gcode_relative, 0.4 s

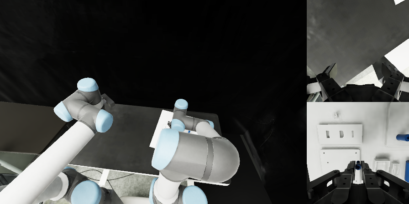R 446 -209 93, 0 0 -100, -27 -96 0, 11. L 335 247 307, 3 0 -100, -68 -74 -2, 85. Camera -127 -43 964, 70 1 -71, 3 -100 3

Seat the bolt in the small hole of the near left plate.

T1 G91 G1 X-4.1 Y11.4 Z-29.1 A0.0 B0.0 C0.0 S0.0
